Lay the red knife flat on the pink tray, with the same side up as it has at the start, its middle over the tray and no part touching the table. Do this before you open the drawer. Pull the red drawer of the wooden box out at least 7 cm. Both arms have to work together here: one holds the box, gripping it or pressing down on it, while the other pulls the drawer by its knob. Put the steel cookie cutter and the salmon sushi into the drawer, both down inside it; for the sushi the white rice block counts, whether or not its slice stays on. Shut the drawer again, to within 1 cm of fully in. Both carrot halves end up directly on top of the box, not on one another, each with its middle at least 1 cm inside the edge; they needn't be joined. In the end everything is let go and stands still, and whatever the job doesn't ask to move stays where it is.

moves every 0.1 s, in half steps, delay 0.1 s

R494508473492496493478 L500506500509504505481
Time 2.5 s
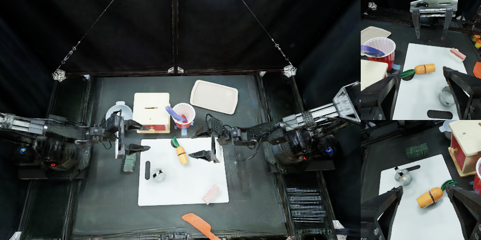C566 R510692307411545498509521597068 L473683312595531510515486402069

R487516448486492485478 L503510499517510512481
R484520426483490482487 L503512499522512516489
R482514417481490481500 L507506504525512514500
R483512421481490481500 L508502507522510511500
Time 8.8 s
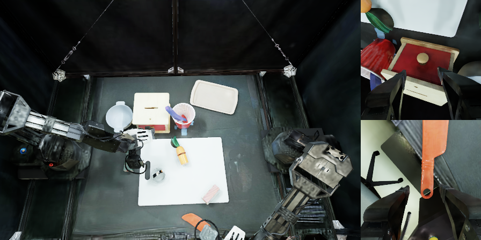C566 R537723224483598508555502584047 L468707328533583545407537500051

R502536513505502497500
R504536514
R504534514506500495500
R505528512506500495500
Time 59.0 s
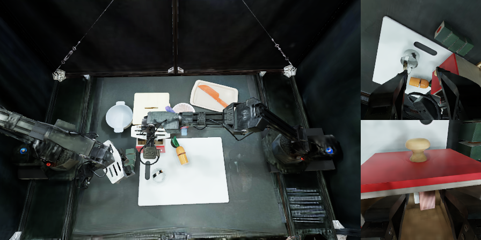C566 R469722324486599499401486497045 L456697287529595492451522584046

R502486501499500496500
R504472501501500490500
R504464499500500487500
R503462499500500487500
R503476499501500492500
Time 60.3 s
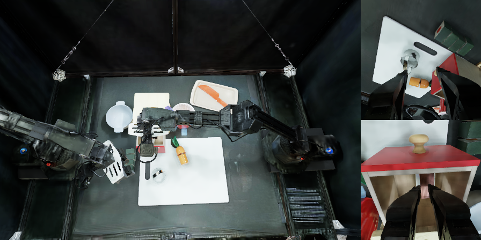C566 R470716324495600499400495497005 L456697287529595492451522584046

hold
hold
hold
R518498495501500492500
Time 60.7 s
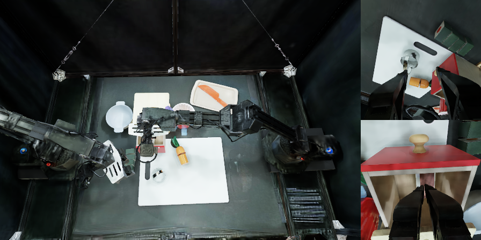C566 R470716324495600499400495497000 L456697287529595492451522584046

R538498493500500481500
R542510492500500475500
R538522491500500475500
R521542492500498479500
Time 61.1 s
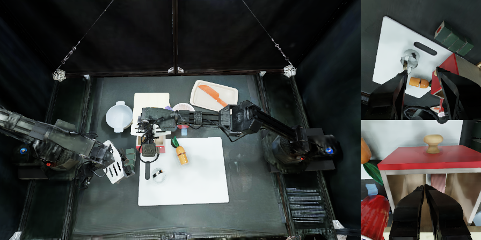C566 R475717324505600499400505498000 L456697287529595492451522584046

R508554494502498482500
R489540494501498498500
R477524495501498511500
R466510494500498521500
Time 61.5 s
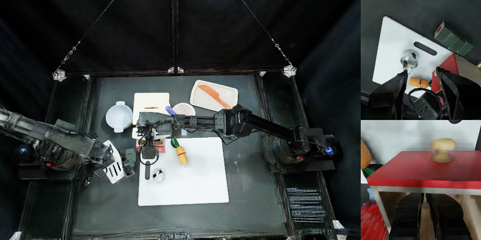C566 R476724324512599499401512498000 L456697287529595492451522584046

R466502494499498523500
R477490495501498517500
R489490494499498508500
R502462494
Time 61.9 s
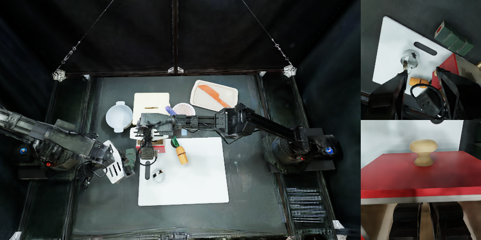C566 R471725324501600499400501498000 L456697287529595492451522584046

R506432495
R506408495
R503396497
R501422496
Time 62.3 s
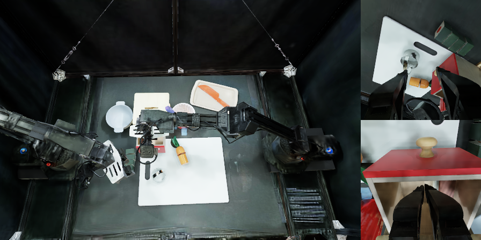C566 R472717323502600499400502498000 L456697287529595492451522584046

R506424495500498506500
R508416494500498506500
R510418495500498506500
R530432486499498510500 L518504497503500503500
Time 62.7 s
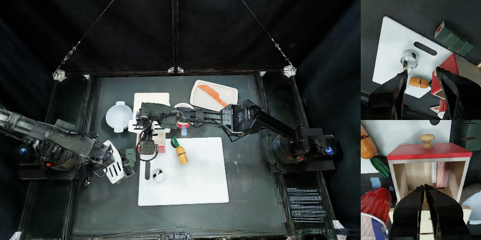C566 R474705323500600499400500498000 L456697287529595492451522584046

R551444478500500515500 L535508494506500506500
R561452473499500516500 L546510494508500507500
R567476469500498515500 L561510492512498510500
R574500467500498513500 L573514488515498513500
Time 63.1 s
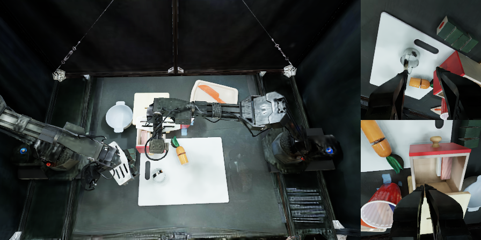C566 R482695321492600499400492499000 L461699287525597496450517585046

R576512465500498513500 L582516486515500513500
R554512475499500508500 L558510489510500507500
R553520477499500508500 L546506494509500505500
R562532476499500508500 L545504491509500505500
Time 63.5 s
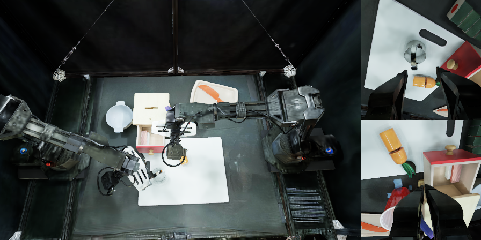C566 R492696317485599499401485498000 L473702285518598503448507585046

R570536472499500510500 L549506490508500507500
R568540471501498511500 L534502492507500504500
R563540474499498508500 L518496495
R553538479500498506500 L508494496
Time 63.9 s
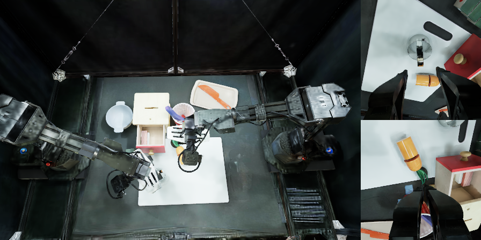C566 R503700313477597498403477498000 L479703285514599508447501585046

R545532483500500506500 L506494495
R536528486 L505492497
R529526488501498503500 L503494497
R526526490 L501496496
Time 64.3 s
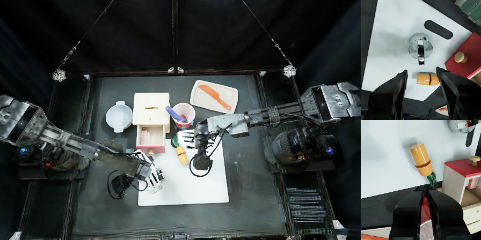C566 R510703310472596498404472499000 L479703284515599508448501585046

R524524491
R521522492500500500500
R521522492
R521522494
